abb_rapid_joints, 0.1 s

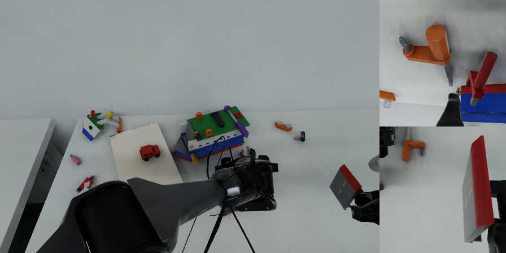R joints 5 51 -28 0 34 0, 232 -276 174, 61 5 -79, 8 -100 0, 11. L joints -55 132 -95 49 36 90, 387 -93 58, 65 -13 -75, 7 99 -12, 60. Camera 37 36 585, 68 1 -73, -1 -100 -3
T_ROB_R: MoveAbsJ [5.3,50.8,-28.2,-0.3,34.2,-0.2], vmax, fine, tool0;
T_ROB_R: g_MoveTo 10.6;
T_ROB_L: MoveAbsJ [-54.7,131.9,-94.7,48.8,36.4,90.0], vmax, fine, tool0;
T_ROB_L: g_MoveTo 60.5;

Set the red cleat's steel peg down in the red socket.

T_ROB_R: g_MoveTo 0.0;
T_ROB_L: MoveAbsJ [-55.0,132.7,-93.6,52.4,35.9,94.9], vmax, fine, tool0;
T_ROB_L: g_MoveTo 60.2;
